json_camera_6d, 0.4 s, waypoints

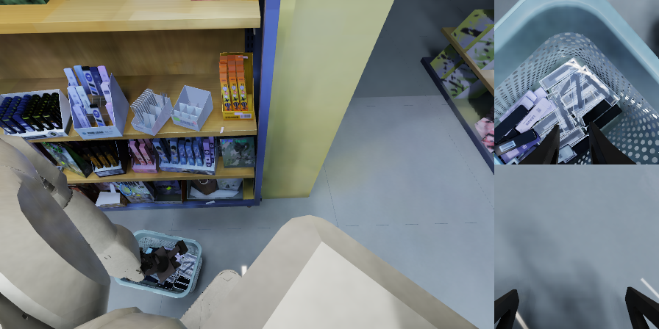R 556 581 937, 55 -13 83, 77 45 -44, 89. L -270 375 928, 30 32 90, 58 69 -44, 24. Base. Head 40 58. Camera 1156, 0 -54 -84
{"right": {"position": [0.556, 0.581, 0.937], "rotation": [0.316, -0.883, -0.347, 0.775, 0.451, -0.443], "gripper": 0.089}, "left": {"position": [-0.270, 0.375, 0.928], "rotation": [0.759, -0.651, -0.019, 0.578, 0.687, -0.439], "gripper": 0.024}, "base": [0.000, 0.000, 0.000], "head": [0.703, 1.016]}

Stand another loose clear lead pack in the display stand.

{"right": {"position": [0.556, 0.581, 0.937], "rotation": [0.317, -0.883, -0.347, 0.775, 0.452, -0.443], "gripper": 0.089}, "left": {"position": [-0.272, 0.404, 0.966], "rotation": [0.696, -0.718, 0.006, 0.658, 0.635, -0.406], "gripper": 0.024}, "base": [0.000, 0.000, 0.000], "head": [0.703, 1.016]}
